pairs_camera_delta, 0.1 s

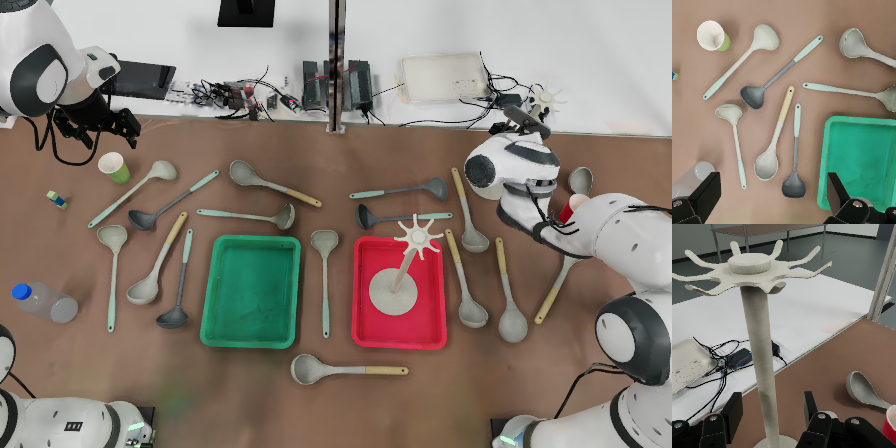R 498 -237 1171, 57 -37 73, 74 61 -28, 55. L -481 -169 952, -3 43 90, 100 -3 5, 87. Camera 1267, 2 -42 -91

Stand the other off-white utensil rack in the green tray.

R: position x=-9 y=-8 z=-5 rotation rx=+1.8 ry=+1.1 rz=-0.8 grip=-1
